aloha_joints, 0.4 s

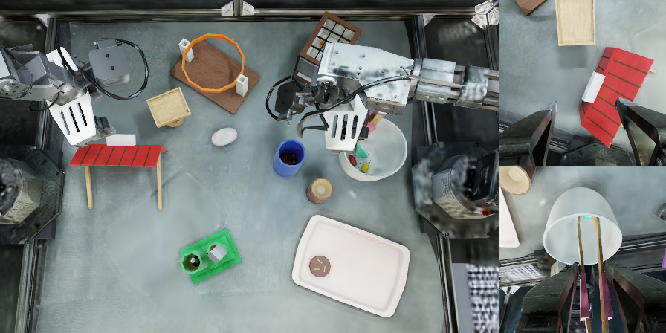R joints -17 2 12 -2 100 -5, 90 -219 183, -9 -41 -91, 98 -20 0, 24. L joints 26 -27 37 0 65 3, 119 238 181, 10 -24 -97, -92 -38 0, 64. Camera -122 -7 845, 21 -2 -98, -1 -100 2
[0.462, -0.479, 0.648, -0.008, 1.131, 0.049, 0.99, -0.295, 0.033, 0.204, -0.043, 1.751, -0.083, 0.37]

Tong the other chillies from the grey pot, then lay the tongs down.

[0.462, -0.479, 0.648, -0.008, 1.131, 0.049, 1.00, -0.296, 0.044, 0.220, -0.042, 1.747, -0.084, 0.00]
